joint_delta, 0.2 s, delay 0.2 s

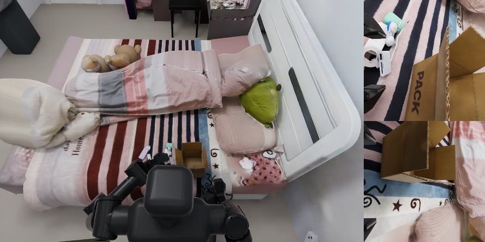R joints 60 -18 -1 -142 -15 24 -4, 265 -221 135, 82 15 -55, 17 -99 -2, 105. L joints -5 31 -40 -108 -7 37 -30, 427 45 63, 45 -58 -68, -88 -39 -26, 78. Camera -108 -39 1360, 55 -1 -83, 0 -100 1

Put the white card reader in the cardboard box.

L468455473603488450513499
